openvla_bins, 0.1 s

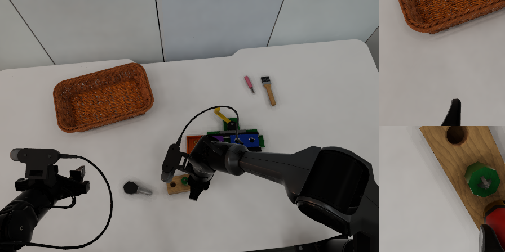R 30 141 780, 0 38 92, 31 -88 36, 26. L -277 102 651, 3 -26 96, 100 3 -2, 55. Camera 846, 0 -38 -92

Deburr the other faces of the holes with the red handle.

128 129 128 128 128 128 0 128 128 128 128 128 128 144
